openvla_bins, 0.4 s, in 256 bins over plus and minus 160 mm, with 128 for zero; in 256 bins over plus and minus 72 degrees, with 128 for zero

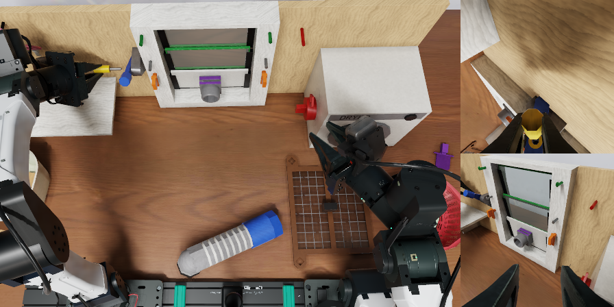R 158 -33 661, -54 -70 46, 83 -52 18, 32. L -279 -174 811, 46 -38 80, -1 -91 -42, 14. Camera 914, 0 -33 -94

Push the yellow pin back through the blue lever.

128 128 128 128 128 128 90 134 129 127 128 128 128 1
